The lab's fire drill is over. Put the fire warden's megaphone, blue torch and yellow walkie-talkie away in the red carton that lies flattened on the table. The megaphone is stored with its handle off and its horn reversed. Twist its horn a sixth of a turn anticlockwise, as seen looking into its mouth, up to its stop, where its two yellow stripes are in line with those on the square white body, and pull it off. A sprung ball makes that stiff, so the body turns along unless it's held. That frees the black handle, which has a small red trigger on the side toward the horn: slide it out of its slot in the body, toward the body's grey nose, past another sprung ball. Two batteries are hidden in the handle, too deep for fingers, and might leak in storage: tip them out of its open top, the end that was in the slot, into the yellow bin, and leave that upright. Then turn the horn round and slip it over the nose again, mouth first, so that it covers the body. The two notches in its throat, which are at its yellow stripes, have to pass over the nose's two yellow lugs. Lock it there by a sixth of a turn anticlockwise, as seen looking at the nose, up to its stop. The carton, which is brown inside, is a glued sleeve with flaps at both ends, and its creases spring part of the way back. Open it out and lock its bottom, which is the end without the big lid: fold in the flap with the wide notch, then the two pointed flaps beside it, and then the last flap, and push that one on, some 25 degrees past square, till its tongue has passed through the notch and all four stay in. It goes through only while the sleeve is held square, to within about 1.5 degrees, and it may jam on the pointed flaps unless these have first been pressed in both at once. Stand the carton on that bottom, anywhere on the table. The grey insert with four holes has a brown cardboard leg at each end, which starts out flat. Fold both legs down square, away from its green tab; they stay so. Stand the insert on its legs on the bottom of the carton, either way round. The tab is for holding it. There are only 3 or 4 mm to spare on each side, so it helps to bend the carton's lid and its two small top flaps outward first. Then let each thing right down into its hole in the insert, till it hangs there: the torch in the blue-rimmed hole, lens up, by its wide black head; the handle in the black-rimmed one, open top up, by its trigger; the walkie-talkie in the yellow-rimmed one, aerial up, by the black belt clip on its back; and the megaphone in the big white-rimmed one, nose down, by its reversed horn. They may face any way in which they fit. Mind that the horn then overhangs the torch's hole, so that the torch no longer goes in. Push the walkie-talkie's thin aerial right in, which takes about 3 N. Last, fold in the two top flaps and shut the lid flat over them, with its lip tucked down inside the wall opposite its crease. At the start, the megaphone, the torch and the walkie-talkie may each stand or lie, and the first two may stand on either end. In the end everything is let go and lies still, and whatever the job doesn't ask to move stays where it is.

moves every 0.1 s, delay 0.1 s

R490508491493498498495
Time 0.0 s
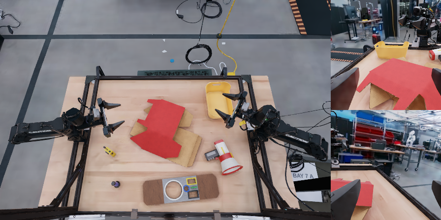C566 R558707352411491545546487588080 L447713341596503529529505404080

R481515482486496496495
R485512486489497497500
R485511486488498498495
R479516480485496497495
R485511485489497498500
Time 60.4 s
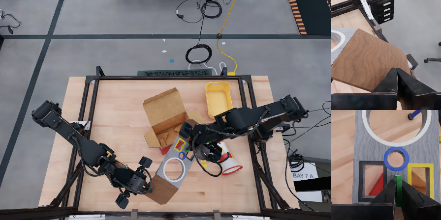C566 R518695295447583486422457546005 L484701257567564462450502413000

L500515516
L501518517
L500510509
L501505509
L503504511
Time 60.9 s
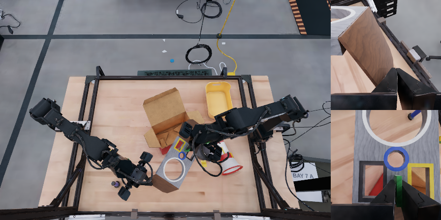C566 R518695295447583486422457546005 L483707263567564462450501413000

L504505511
L503503508
L503502507
L502502507
L501502505
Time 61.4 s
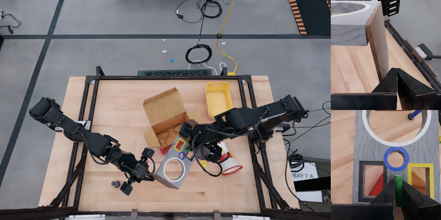C566 R518695295447583486422457546005 L485709267567564462450501413000

L501502504
L502501505
L502502505
L501501503
hold
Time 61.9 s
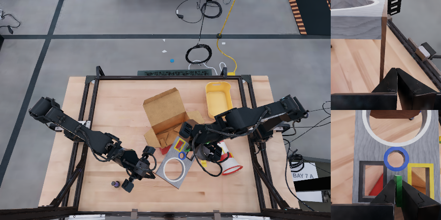C566 R518695295447583486422457546005 L486710269567564462450501413000

hold
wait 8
L490489503
L480479506
L480479504
L491485507
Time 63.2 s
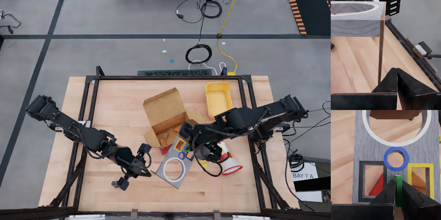C566 R518695295447583486422457546005 L481705271567564462450501414000

L499488511
L511487520
L518488524
L522488527501500500500
L522488527
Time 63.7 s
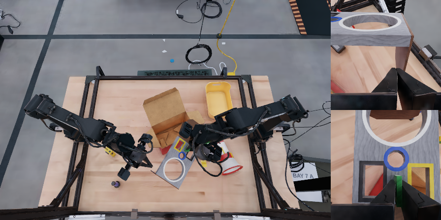C566 R518695294447583486422457546005 L485698280567563462451501413000

L522488527
L522488527
L514493516
L514493516
L518491521
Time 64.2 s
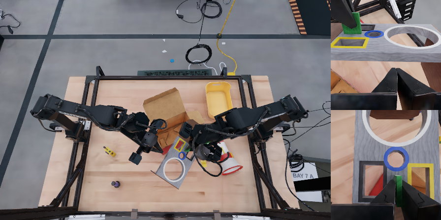C566 R518695294447583486422457546005 L494693291567564462450501413000

L522488528
L513492516
L513493516
L518491521500501500500
L522488528
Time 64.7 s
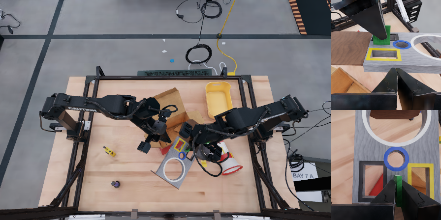C566 R518695294447583486422457546005 L503689302567564462450501413000

L514492516
L515495515
L521495520
L517496517
L519505510
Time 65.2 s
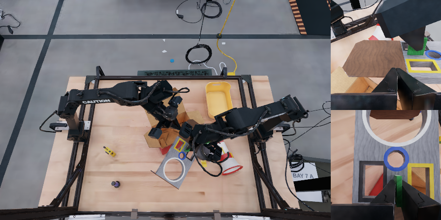C566 R518695294447583486422457546005 L512685312567564462450500413000

L526513508501501499500
L521511508
L514511506
L512514504
L503525505
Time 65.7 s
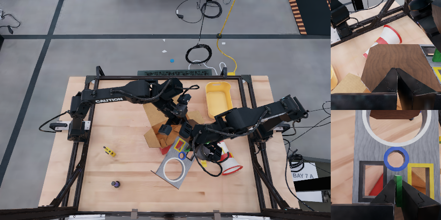C566 R518695294447583486422457546005 L521690316567563462450501414000

L492533506
L484533499
L481531492
L486519492
L485514487
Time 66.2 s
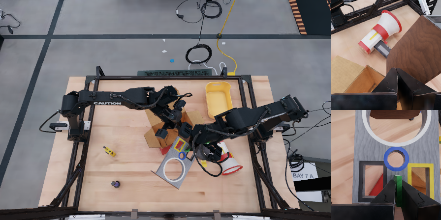C566 R518695294447583486422457546005 L516705316567564462449501414000

L481513480
L485511482
L494506492
hold
L492489507
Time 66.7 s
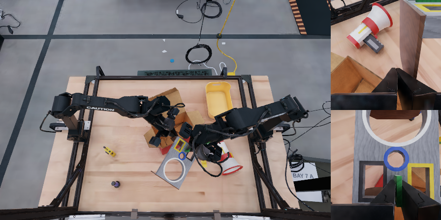C566 R518695294447583486422457545005 L510709310567564462449501414000

L484479514
L481473518
R501496509498504498496 L475481513499495501500
R502491517495508496496 L468490508499489501500
R502488520494509496496 L465495505499487501500
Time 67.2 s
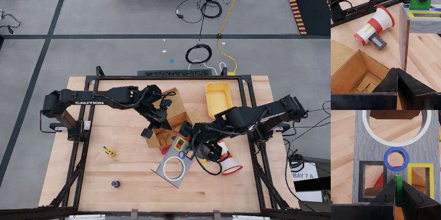C566 R518693297447584487423459549005 L500700316568564464453501412000

R501492520494509496496 L465494506500487500500
R501494520494509495496 L465493505499488500500
R501494519495508495496 L465494506499487501500
R501496519495509495496 L465494506499487501500
R501499519494509496496 L464494506499487501500
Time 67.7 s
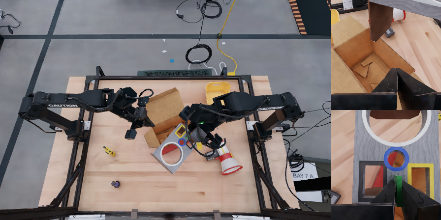C566 R519689307452587487429471564005 L483697319574564480474500403000

R502501519494509495496 L465494507500487500500
R501502520495509495496 L465494506500488500500
R501502520495508495496 L464493506499487501500
R501502519494508496496 L465494506499487501500
R500501511496505498496 L479497504500492500500
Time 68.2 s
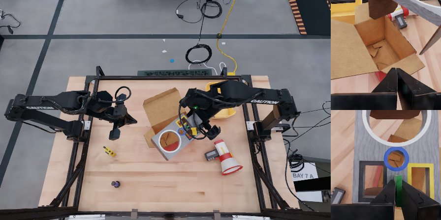C566 R519690317457589486439482577005 L465693322576564497496500400000

R500505513496506497496 L493499501
R501507517495508495496 L500500500
R501509519495509495496
R501508514496507496496
R500507511497505497496
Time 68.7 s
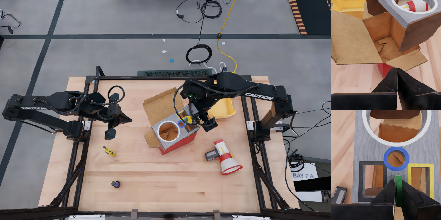C566 R520692325460591485448492585005 L462692323577564501501500400000

R500506509497504498496
R500506507497503498496
R500505505498503498496
R500504505
R500503504499502499496
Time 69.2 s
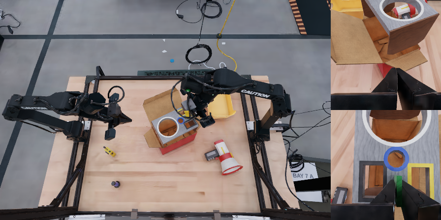C566 R520695329462591483454497589005 L462692323577564501501500400000

R500503504
R500503504498502499496
R501503503
R500502501
hold
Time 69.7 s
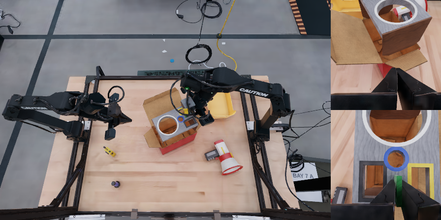C566 R520696331463591483457499590005 L462692323577564501501500400000

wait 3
R500504500 L494509489500504502514
R500509501 L489519478501509503508
R500510502 L487522475501510504506
R500511501 L486521475501510504500
R500512501 L486520474501510503505
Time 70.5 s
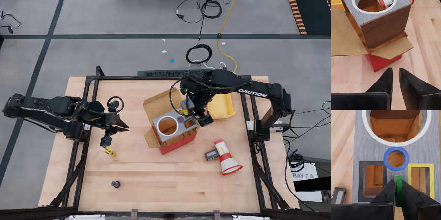C566 R520700331463591483457500590005 L458699315574567493490501401007

R499512501 L486521476501510503505
R499516500 L486521475501510503510
R499521500501501501496 L486522475502510504508
R499522501 L486521475502510504505
R499522501 L486521476501510503507
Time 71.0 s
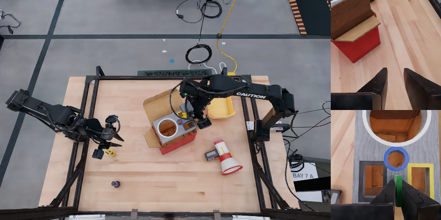C566 R519708332463591483457499590005 L450709303567572482472502404018

R499523500 L486521474501510503507
R500523500 L487521475501510503500
R500523501 L486521475501510504507
R499524501 L486522475502510504507
R499524501 L486521475502510504500
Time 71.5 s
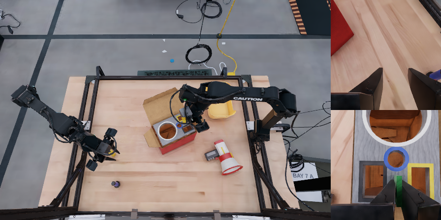C566 R519719332463591483457499590005 L443719290559576473455502410029

R500522501 L486521475501510503507
R500520500 L486521475501509503507
R499518500 L487520477501509503500
R500512500 L492512486501506502500
R500507501 L494511489501505502507
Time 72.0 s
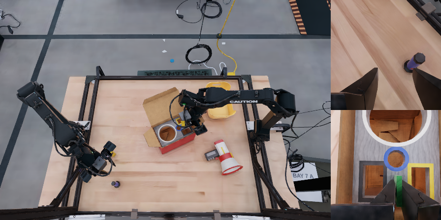C566 R519729332462591484457499590005 L437729279550579466442501419038

R500504501 L493510488501505502507
R500503500 L493510488500505502500
R500504500 L494508490500504501500
R500503500 L496507492501503501500
R501503500 L496506494
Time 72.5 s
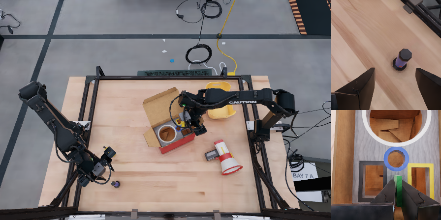C566 R519731332462591484457499590005 L434733274545581463435500424044

R501502500 L498504496500501501500
R500502500 L498503496
R500502500 L498504497500502501500
L497503497
R501502500 L498504497
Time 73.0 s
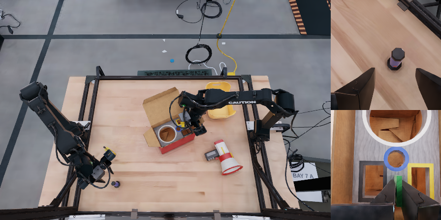C566 R519732332462591483457499590005 L433735272543582462434500425044

L498503497500501500500
hold
hold
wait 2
R500501500500499500519 L505514495
R500500500499499500519 L511526489
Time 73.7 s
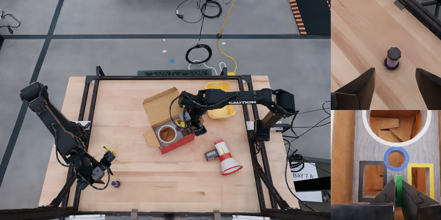C566 R519732332462591483457499590006 L432737270542582462433500426044

R500500500500500500515 L510524489
R500487500 L509519491
R500479500 L508516492
R500475500 L508514493
R500486500 L504508496
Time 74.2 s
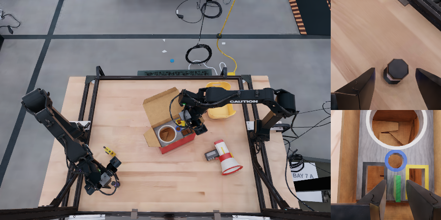C566 R519727332462591484457498590022 L437747266543582462433500426044

R500489500 L501503499499500500460
R500488500 L500501500499500500460
R500488500 L500501500500500500468
R500490500 L500500500500500500482
R500491500 L500499500500500499482
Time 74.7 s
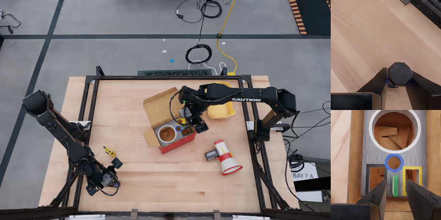C566 R519721332462591484457498590022 L438749265542582461433499426018

R500493500 L500499500500500499482
R500494500
R500494500
R500494500
R500494500
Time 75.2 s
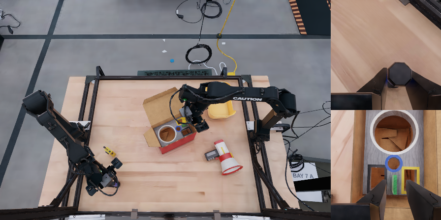C566 R519718332462591484457498590022 L438749265543582461433500426018

R500496500
hold
hold
hold
R496495497494501504500 L502485502502500498490
R493491494489502509500 L505471504503500496490
